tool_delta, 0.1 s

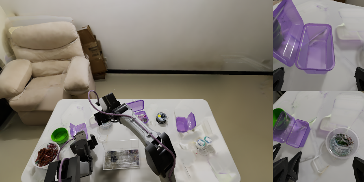R -200 702 456, -60 72 34, 68 24 69, 83. L -328 841 376, -38 44 81, 90 -3 44, 89. Camera 911, 0 73 68, 100 0 0

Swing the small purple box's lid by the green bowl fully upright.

R500500500500500500506 L477497484501480502501
